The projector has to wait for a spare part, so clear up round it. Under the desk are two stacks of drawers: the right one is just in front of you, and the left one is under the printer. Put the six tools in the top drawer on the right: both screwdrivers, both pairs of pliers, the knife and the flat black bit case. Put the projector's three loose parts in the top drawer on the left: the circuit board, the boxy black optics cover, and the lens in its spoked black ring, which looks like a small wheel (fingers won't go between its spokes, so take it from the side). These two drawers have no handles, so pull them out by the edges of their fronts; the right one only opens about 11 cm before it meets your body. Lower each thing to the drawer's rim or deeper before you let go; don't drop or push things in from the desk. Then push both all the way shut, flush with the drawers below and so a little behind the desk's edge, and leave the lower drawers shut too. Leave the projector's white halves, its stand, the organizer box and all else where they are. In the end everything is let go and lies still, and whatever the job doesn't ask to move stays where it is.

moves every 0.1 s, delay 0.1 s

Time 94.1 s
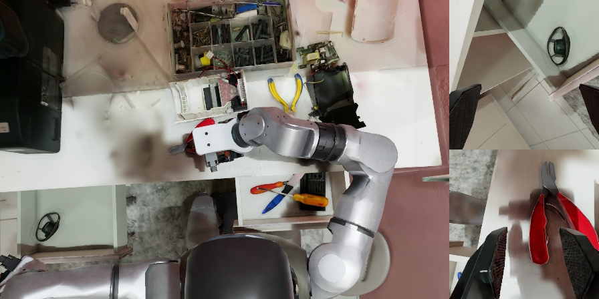C582 R483665268440579486479501598041e552627262 L380665213460578549552563442081e425611210

R495531503500502495500
R498521502
R499513502
R501507501500500500460
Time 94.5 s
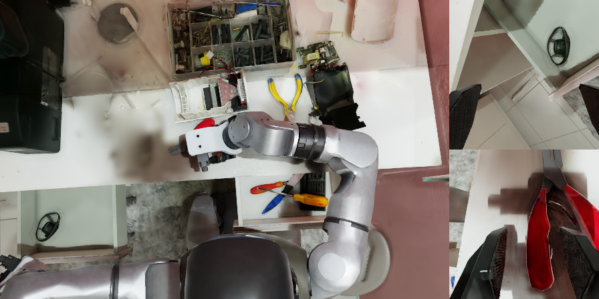C582 R482672269443581487481502598041e549630263 L380665213460578549552563442081e425611210

R500504501500500500460
R500502500500500500474
R501502500500500500482
R501502500500500500482
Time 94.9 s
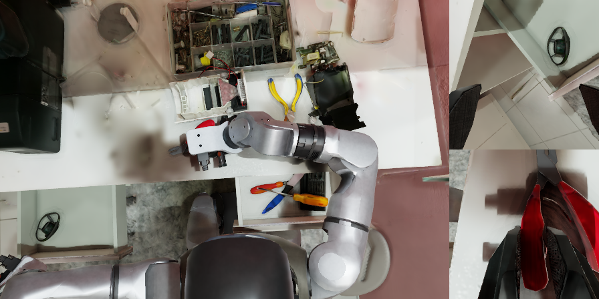C582 R482673270443581488481501598019e549631263 L380665213460578549552563442081e425611210

R501502500500500500482
R501498492
R502494485
R502478479
R502463480498500501490
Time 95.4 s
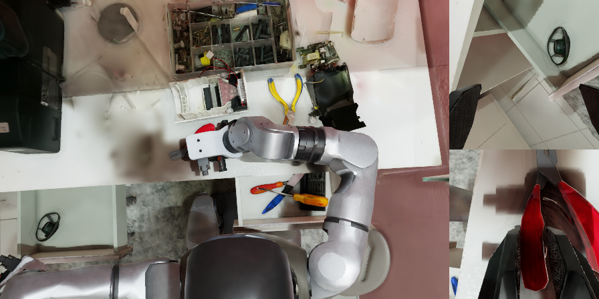C582 R482669264443581487480502598019e549630263 L380665213460578549552563442081e425611210

R502470489
R503485496
R503495502
R502496503
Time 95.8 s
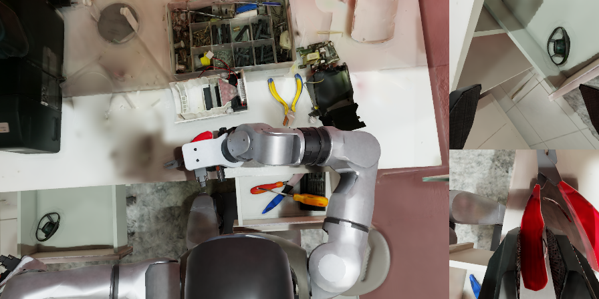C582 R482664261443581485479503598019e548628263 L380665213460578549552563442081e425611210

R503497504
R502497504
R501497503
R500498502
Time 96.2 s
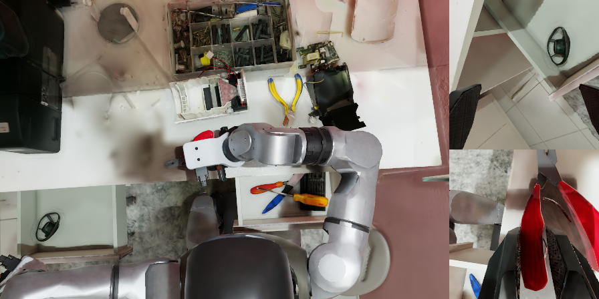C582 R482664262443581486480503598019e549627263 L380665213460578549552563442081e425611210

R501499501
hold
hold
hold
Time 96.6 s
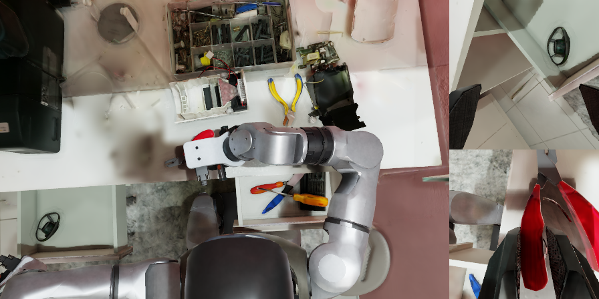C582 R483664262443581486480502598019e551627263 L380665213460578549552563442081e425611210

hold
R514498495495499499490
R528495490491499498490
R536494485487498499490
R522496486490497500490
R521496484491498500490
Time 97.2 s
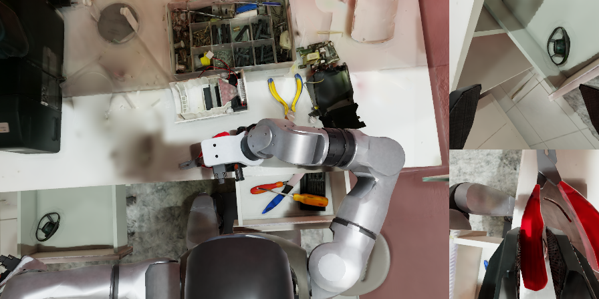C582 R493662260444580478481513597019e558625260 L380665213460578549552563442081e425611210

R526494481489499499490
R535493478486500498490
R521495483490499499490
R519496481490500500490
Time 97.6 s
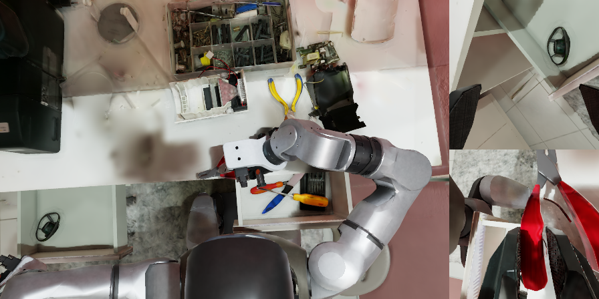C582 R503659254445578468481526595019e568623253 L380665213460578549552563442081e425611210

R524495477488501500490
R531494472486502499490
R519495480491500499490
R518501479490502500490
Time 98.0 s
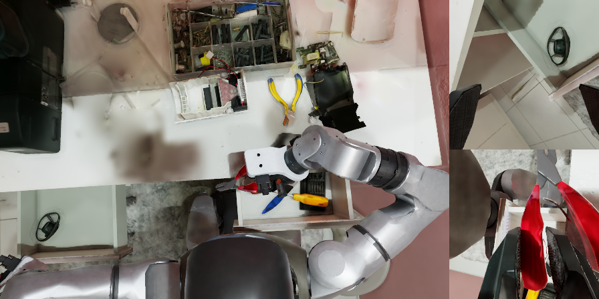C582 R512658247446574461484537592019e575621245 L380665213460578549552563442081e425611210

R522506475488506500490
R527507472487508500490
R520514474490509501490
R516523477493511502490
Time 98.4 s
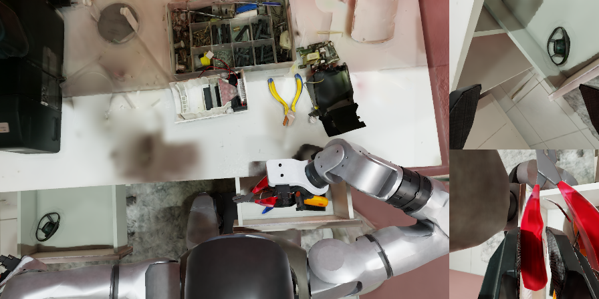C582 R521661239442570459494547588019e580618235 L380665213460578549552563442081e425611210

R512525482495510502490
R508529489499510501490
R505535493502512501490
R506536494502512500490
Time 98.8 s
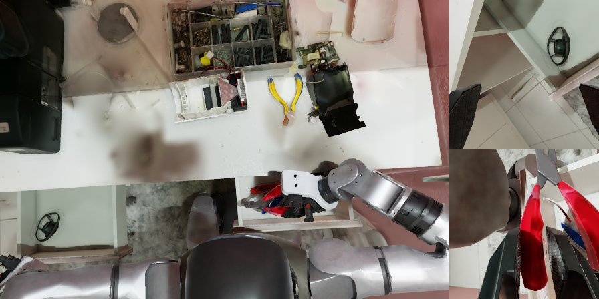C582 R524671235436569467507549587019e582615226 L380665213460578549552563442081e425611210

R505536496503511499490
R504537498504512498490
R502536497503511498490
R500532495502509499490
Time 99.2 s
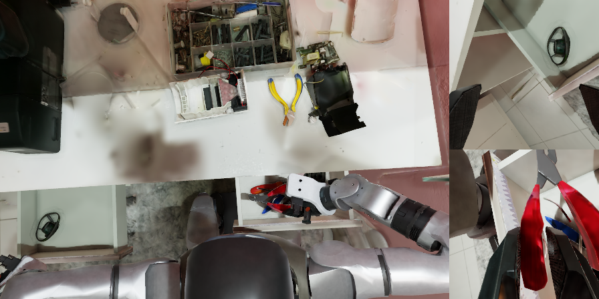C582 R526685237434574483523541588019e583618225 L380665213460578549552563442081e425611210

R499526495501507500490
R499523494500506500490
R499514493499503500490
R498507491
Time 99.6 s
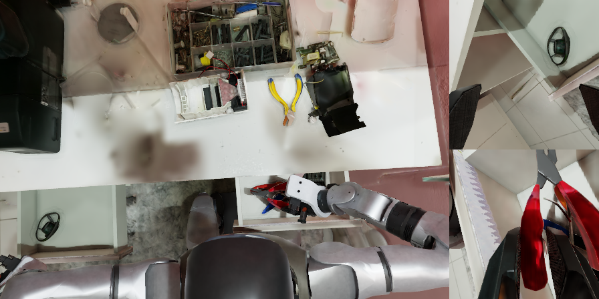C582 R527691238435575490529537588019e584622225 L380665213460578549552563442081e425611210

R498503490496500501514
R497502489496500501510
R497502489496500501507
R497502489496500501500
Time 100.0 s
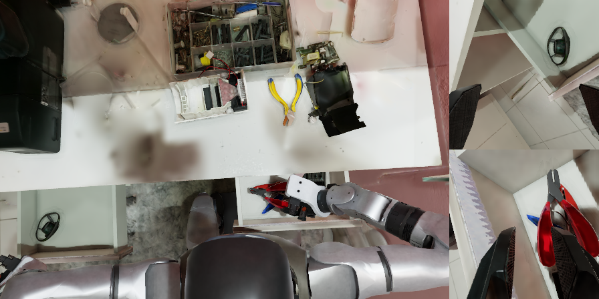C582 R527691238435575491529536588028e584623225 L380665213460578549552563442081e425611210

R498502491496500501500
R499501494
R504483498498499501506
R508465502498498501506
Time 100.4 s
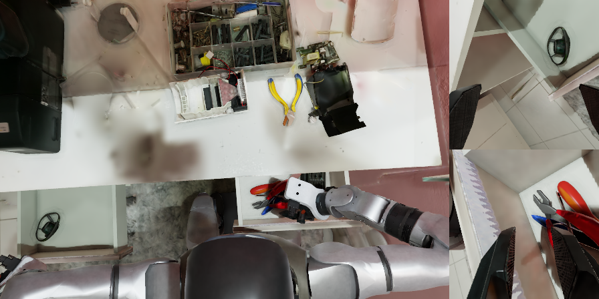C582 R527691235434574487528540587030e583620225 L380665213460578549552563442081e425611210

R506451508498497502522
R500447510497496503519
R494448512495495504540
R491450514493494503532
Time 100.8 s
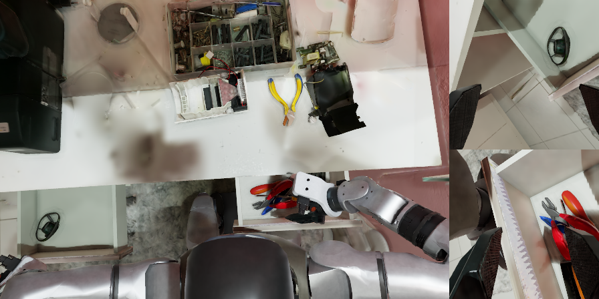C582 R528673238433572481521543588064e581610222 L380665213460578549552563442081e425611210

R493468510495497502518
R498486506
R501496503
R501498504
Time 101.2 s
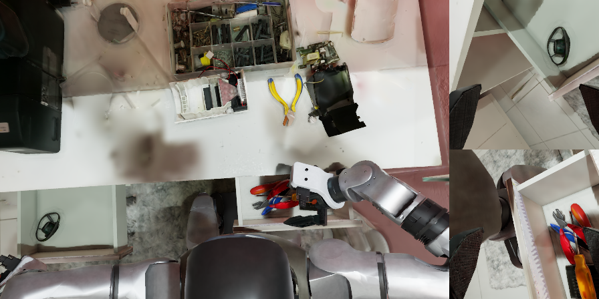C582 R526665240433569474517548586081e581609222 L380665213460578549552563442081e425611210

R501498504
R501499505
R502499504
R502500503
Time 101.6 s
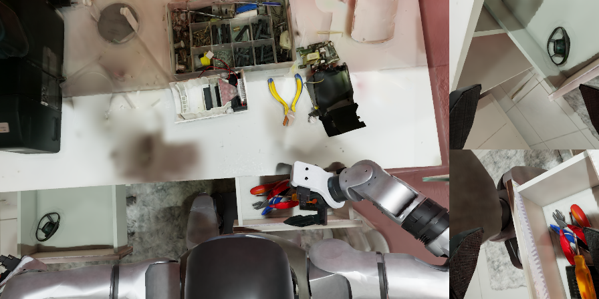C582 R526665240432569475518548586081e581609222 L380665213460578549552563442081e425611210

hold
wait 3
R499502506504494496500
R497504512508488492500
R497506516512484489500
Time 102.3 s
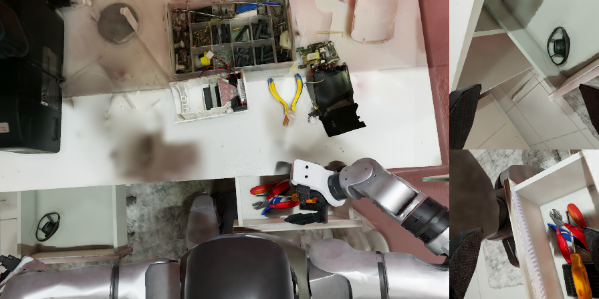C582 R525665242436572474513544589081e581611225 L380665213460578549552563442081e425611210

R500507517513484488500
R501507518513484488500
R501506518512484488500
R502506518513484488500
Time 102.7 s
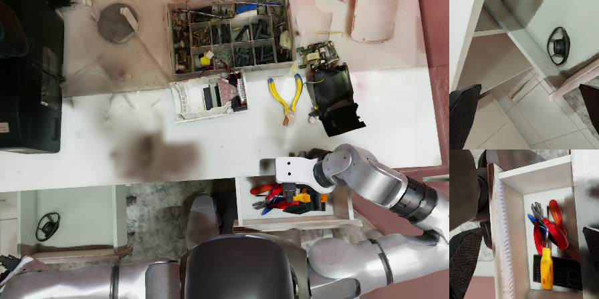C582 R524667248451583474498529596081e580619235 L380665213460578549552563442081e425611210

R504506518513484489500
R504505518513484490500
R503503518514483490500
R503502518514482490500
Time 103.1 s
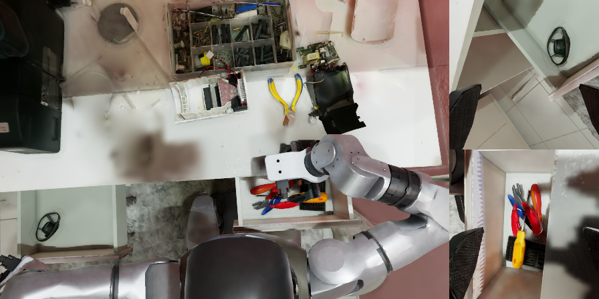C582 R526668254467592480483516597081e577621242 L380665213460578549552563442081e425611210

R504501517514482491500
R505500517514481491500
R506498517515481492500
R508497517515480492500
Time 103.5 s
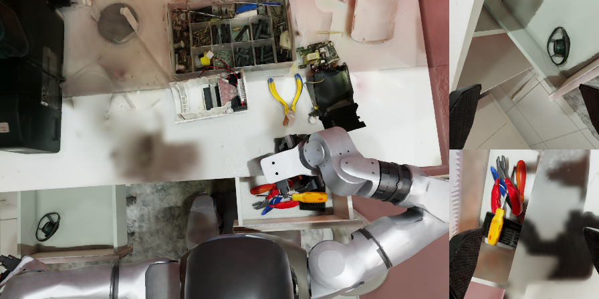C582 R529668260482598490462502592081e575619244 L380665213460578549552563442081e425611210

R509495517515481492500
R514493518516482491500
R515491518517482491500
R518489517516481491500
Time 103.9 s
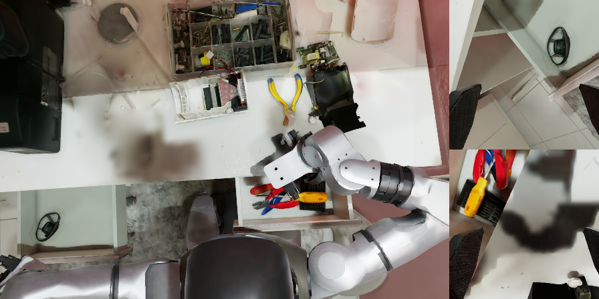C582 R533666264491600501446494584081e576616242 L380665213460578549552563442081e425611210

R519488517516481492500e507486481
R519487516516480492500e507486478
R519488515515480492500
R518490514513479493500
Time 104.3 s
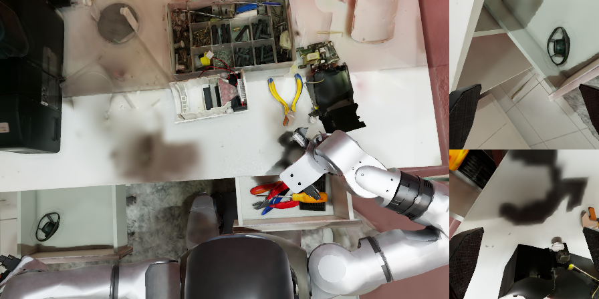C582 R541662269499599517428487568081e579612235 L380665213460578549552563442081e425611210

R518488515513479493500
R517489514511478493500
R516490514511478494500
R515490514510478494500
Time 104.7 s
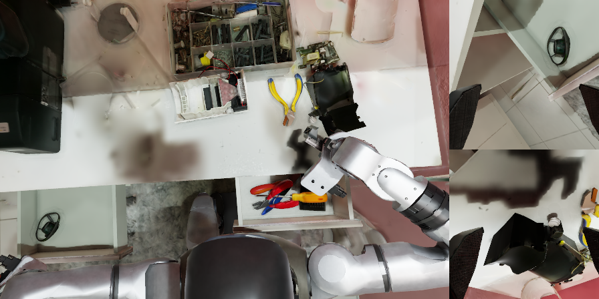C582 R547659273500595530412485546081e580610228 L380665213460578549552563442081e425611210

R514491514509478494500
R512491513508477494500
R513491513508478494500
R512492512508477494500
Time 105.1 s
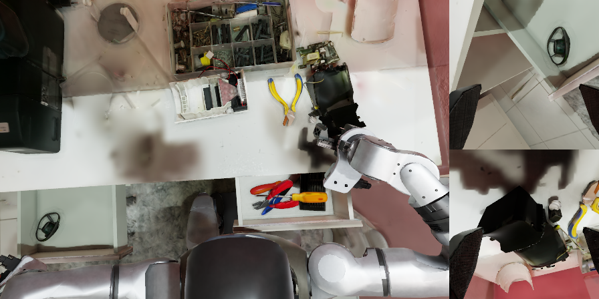C582 R552656277496592538403487520081e581609225 L380665213460578549552563442081e425611210

R510492511507479494500
R507493509505485495500
R505494508505487496500
R503494508505487497500
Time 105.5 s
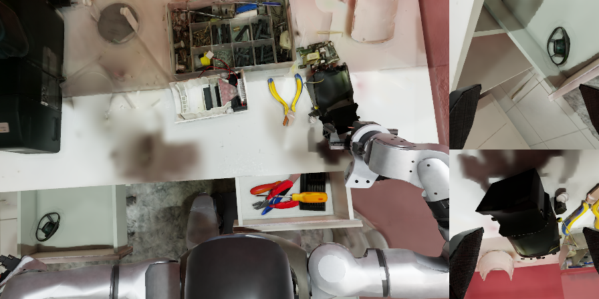C582 R555655279493591542400492500081e581609224 L380665213460578549552563442081e425611210

R502494509505485496500
R501495508504490497500
R500496508503489496500
R499496508504486496500
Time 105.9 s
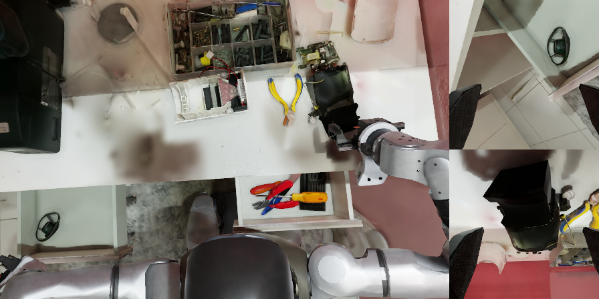C582 R557654280491590544401496487081e581609224 L380665213460578549552563442081e425611210

R500495510505484495500
R499496508504489497500
R498497506502494498500
R495498505501497500500
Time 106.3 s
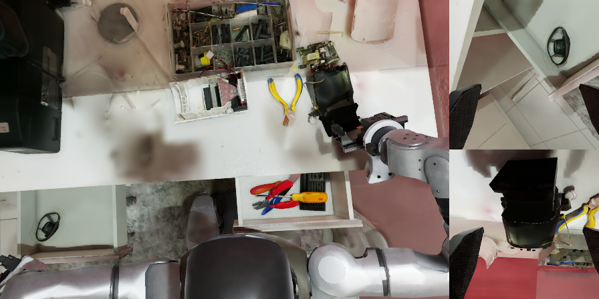C582 R559653281489589545403500476081e581609225 L380665213460578549552563442081e425611210

R495497505501497500500
R495497505502497500500
R495497505502497500500
R496498503
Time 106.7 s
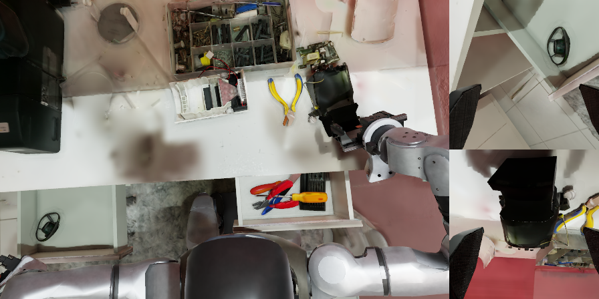C582 R558653282488589545403500474081e581609226 L380665213460578549552563442081e425611210

R497499502
R498499501
hold
hold
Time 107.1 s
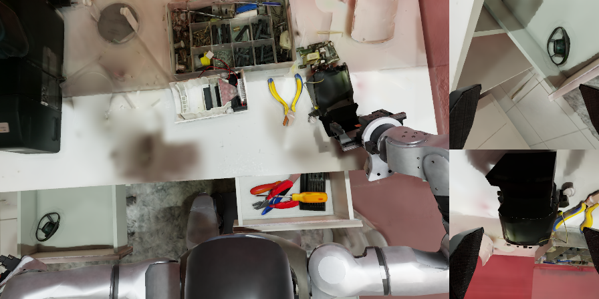C582 R558653283488588545404500474081e581609227 L380665213460578549552563442081e425611210

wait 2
R500515505498501500500
R500529509497501499500
R501537511496501499500
R502533509498501499500
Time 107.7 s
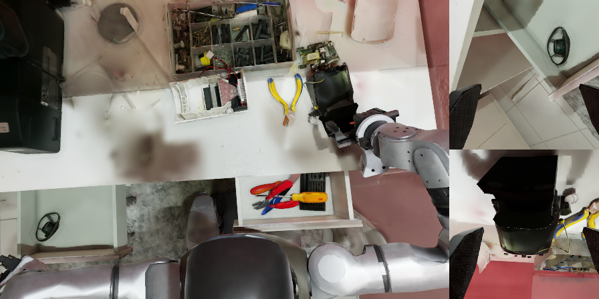C582 R556660285487590542404499473081e580611229 L380665213460578549552563442081e425611210

R502528508
R502519504
R501511502499501499500
R502505501499501499460
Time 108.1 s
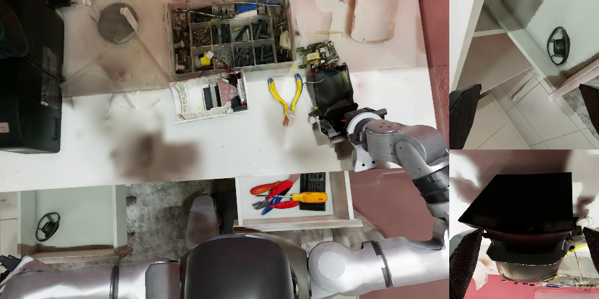C582 R556668287488590542404500473081e580613232 L380665213460578549552563442081e425611210

R502504500499501499460
R503502499499501500460
R503502499499501500460
R503502499499501500460
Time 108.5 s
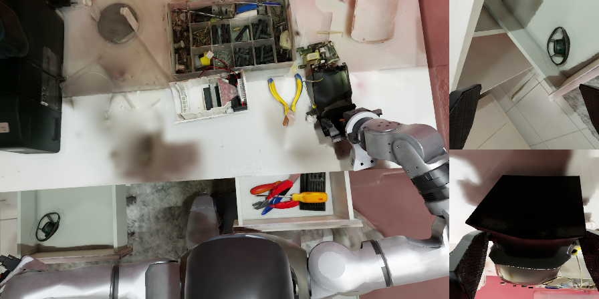C582 R556668287488590542404499473069e580613233 L380665213460578549552563442081e425611210

R503495498
R502487498
R501475498
R500466500501500501490
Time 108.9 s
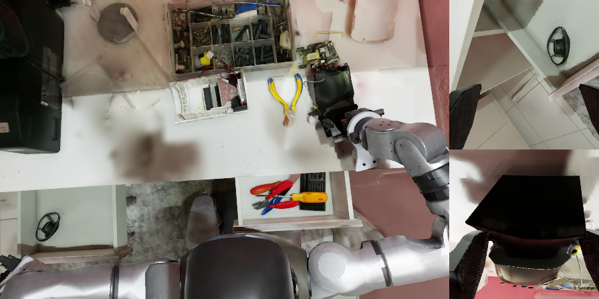C582 R557665287489591540404500473069e580612233 L380665213460578549552563442081e425611210

R501476500
R501489499
R501496499
R500496500
